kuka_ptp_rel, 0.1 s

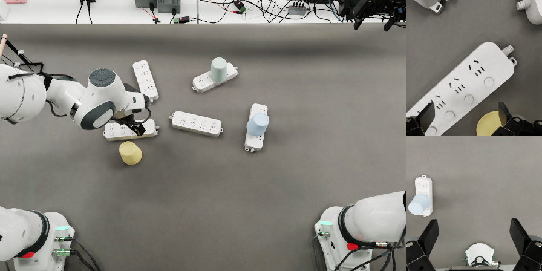R joints 1 -1 -2 -98 0 94 4, 538 -531 427, -6 2 -100, -7 -100 -1, 88. L joints -19 12 -15 -144 8 155 -5, 385 257 59, 1 0 -100, -57 -82 0, 88. Camera -63 -3 1034, 39 -3 -92, -2 -100 2

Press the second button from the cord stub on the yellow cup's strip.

L: PTP_REL {A1 -0.08, A2 0.02, A3 0.10, A4 -0.01, A5 -0.09, A6 0.02, A7 0.09}
L: GRIP(88.4)
